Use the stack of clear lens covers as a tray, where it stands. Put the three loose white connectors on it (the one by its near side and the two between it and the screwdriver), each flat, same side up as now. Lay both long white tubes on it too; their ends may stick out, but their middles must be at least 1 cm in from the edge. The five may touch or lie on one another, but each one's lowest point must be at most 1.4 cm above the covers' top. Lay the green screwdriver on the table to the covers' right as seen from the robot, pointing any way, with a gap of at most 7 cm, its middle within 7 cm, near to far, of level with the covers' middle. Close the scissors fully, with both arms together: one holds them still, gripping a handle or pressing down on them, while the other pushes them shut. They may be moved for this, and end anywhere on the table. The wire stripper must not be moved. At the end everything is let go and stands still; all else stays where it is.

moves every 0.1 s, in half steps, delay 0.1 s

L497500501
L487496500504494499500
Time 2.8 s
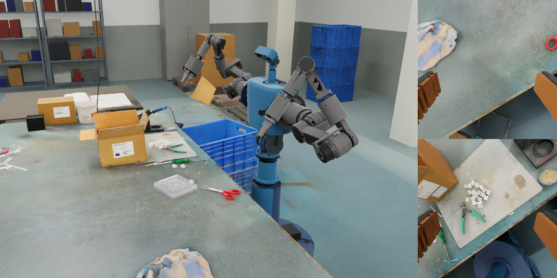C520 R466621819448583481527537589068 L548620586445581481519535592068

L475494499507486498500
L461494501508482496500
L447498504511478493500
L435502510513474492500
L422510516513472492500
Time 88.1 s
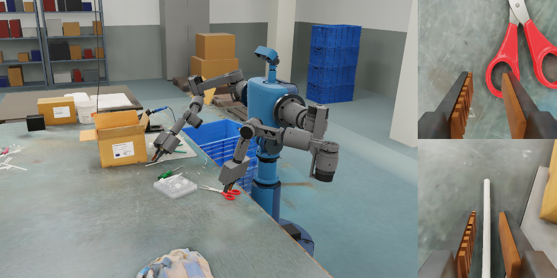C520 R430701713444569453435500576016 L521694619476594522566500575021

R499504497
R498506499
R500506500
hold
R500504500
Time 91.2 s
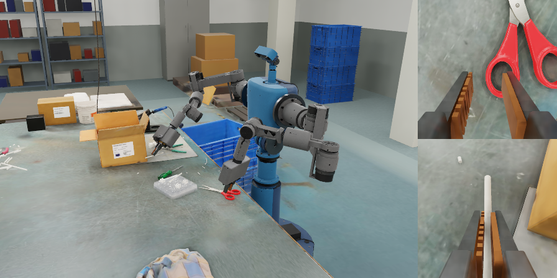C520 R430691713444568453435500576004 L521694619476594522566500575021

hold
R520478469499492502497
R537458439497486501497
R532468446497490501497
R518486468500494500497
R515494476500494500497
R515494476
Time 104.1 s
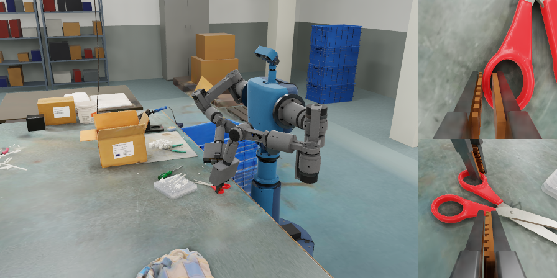C520 R510694657491557418401500510000 L511703634476595521565500576007

R516508497
R514506497498496499500
R511506498
R511506498
R511506498500496500500
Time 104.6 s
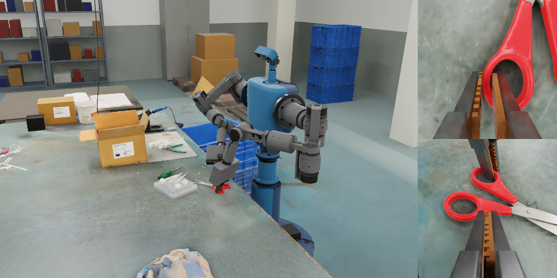C520 R515696656494555417400500507000 L511703634476595521565500576007

R510504497
R507504498
R507504498
R507504498500498500500
R507502498
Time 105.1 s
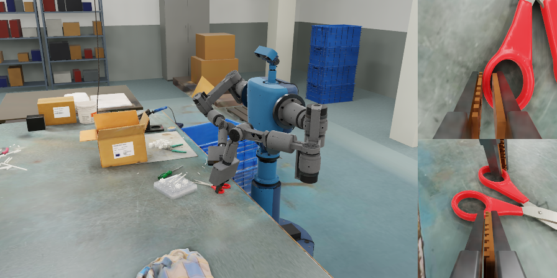C520 R516697656496556417400500505000 L511703634476595521565500576007

R504502499
R504502499498498499500
R504504499
R504504499
R505502498
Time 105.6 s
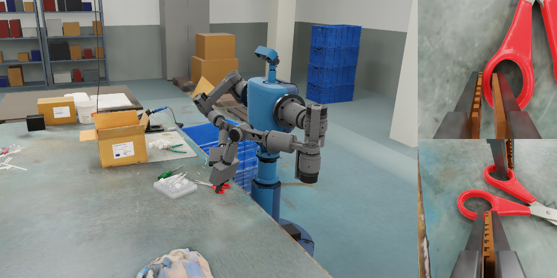C520 R518698656497555417400501504000 L511703634476595521565500576007

R504502499500498500500
R504502499
R504502499
R505502498
R504502499499498502500
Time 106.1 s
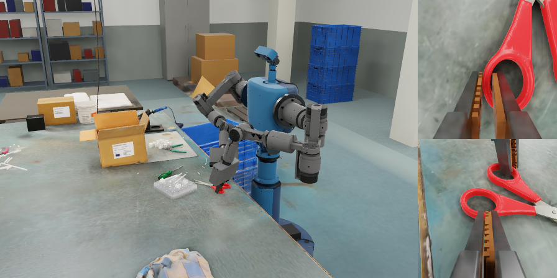C520 R519699655498555417400501503000 L511703634476595521565500576007

R504502499
hold
hold
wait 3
R501502498
R501502496
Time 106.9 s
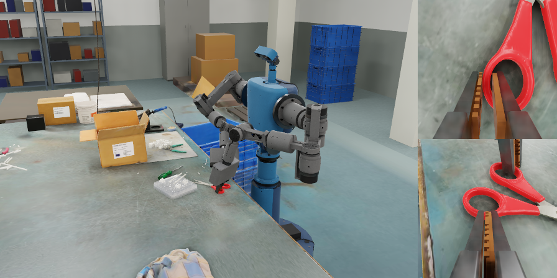C520 R520699655498555416400500502000 L511703634476595521565500576007

R501502496
R501502496
R501504496
R501504496
hold
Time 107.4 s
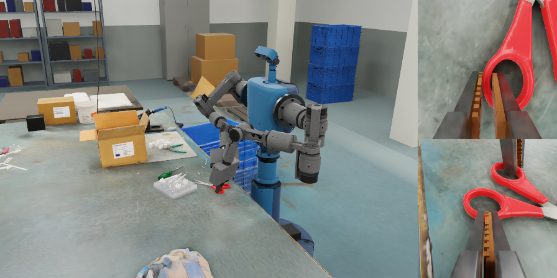C520 R520700654498555416400500502000 L511703634476595521565500576007

R499502496
R499502496
R501502496
R501502496
R501502496
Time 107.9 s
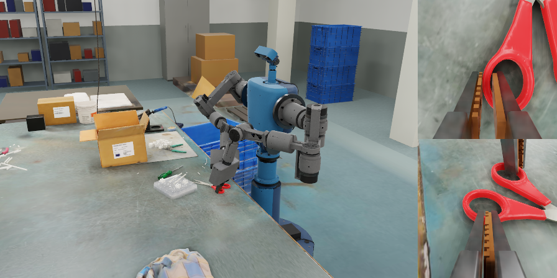C520 R520700653498555416400500502000 L511703634476595521565500576007

R501502496
R501502496
R499502496
R499502496
R501502496
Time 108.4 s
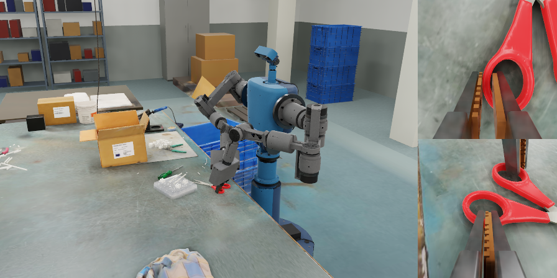C520 R520701652498555416400500502000 L511703634476595521565500576007

R501502496
R500502494
R500502494
hold
R501500498
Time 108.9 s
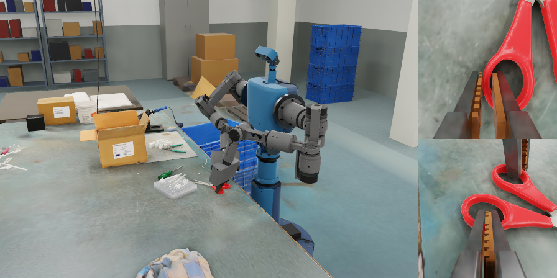C520 R520701651498555416400499502000 L511703634476595521565500576007

R499500497
R498500495
R498500493
R498500495
R499500496
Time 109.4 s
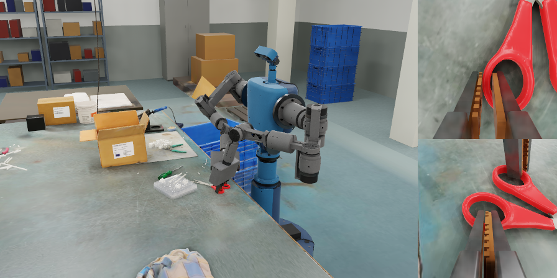C520 R520701650498555416400500502000 L511703634476595521565500576007

R499500496
R499500496
R498500495
R498500495
R498500495
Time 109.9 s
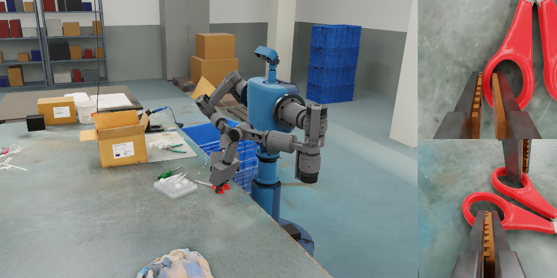C520 R520701649498555416400500502000 L511703634476595521565500576007

R499500496
R499500496
R498500495
R498500495
R498500495
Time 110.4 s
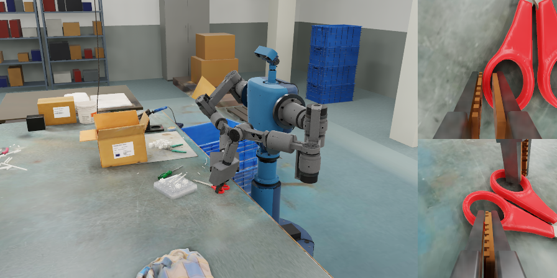C520 R519701648498555416400500502000 L511703634476595521565500576007

R498498495
R499498496
R499500496
R497500497
R497500497
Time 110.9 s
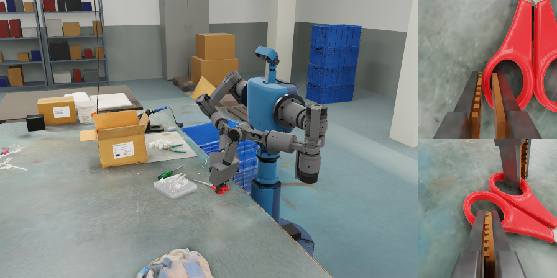C520 R519701647498555416400500502000 L511703634476595521565500576007

R498500495
R498500495
R499500496
R499500496
R498500495
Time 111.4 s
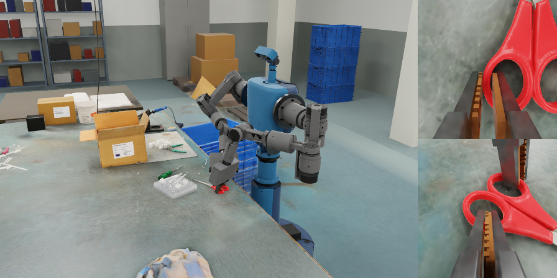C520 R518701646498555416400500502000 L511703633476595520565500576007

R498500495
R500500500
R500500500
hold
hold
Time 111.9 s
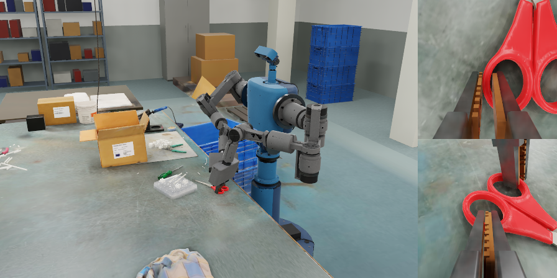C520 R518701646498555416400500502000 L511703633476595520565501576007

hold
R499498504
R499496508
R500498506 L499500502500500500514
L500500500500500500513
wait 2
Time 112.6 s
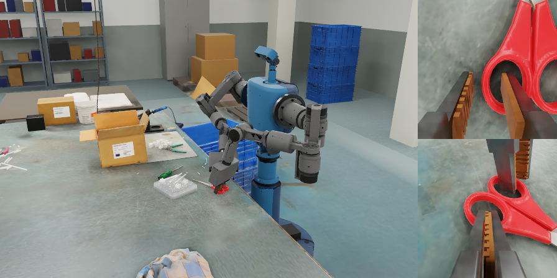C520 R518701647498555416400500502000 L511703633476595520565500576020

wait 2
R500478517511500500515 L500474500
R500456536520500499515 L500448500
R500438547523500500536 L498420499500500500526
R498432552527500501530 L498400499500500500526
R498458529515500501507 L498438499500500500506
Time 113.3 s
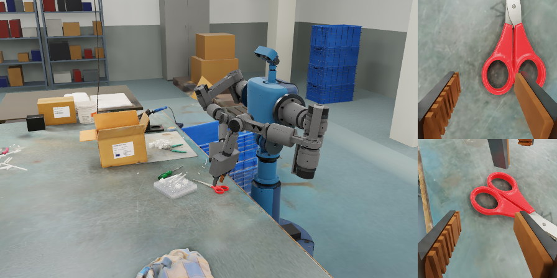C520 R518691655499567425400500502042 L511690634476595521565500576042

R497488508 L500484500
hold
hold
hold
hold
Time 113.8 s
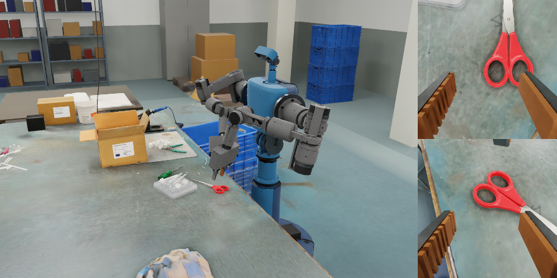C520 R518688657498569428400500502045 L511685634476595521565500576045

hold
hold
hold
hold
hold
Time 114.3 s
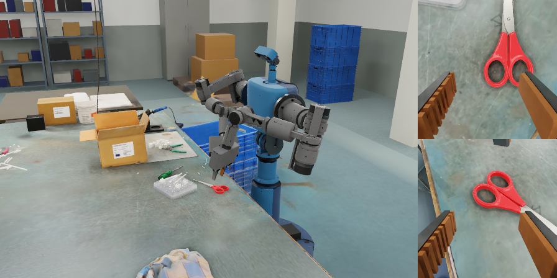C520 R518688657498569428400500502045 L511685634476595521565500576045

hold
hold
hold
hold
hold
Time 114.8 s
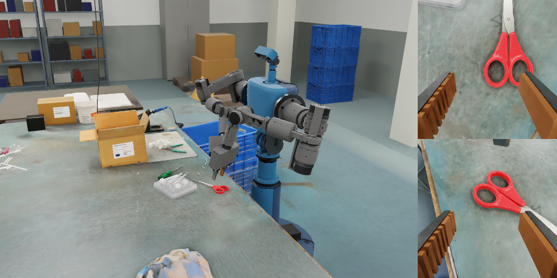C520 R518688657498569428400500502045 L511685634476595521565500576045

done
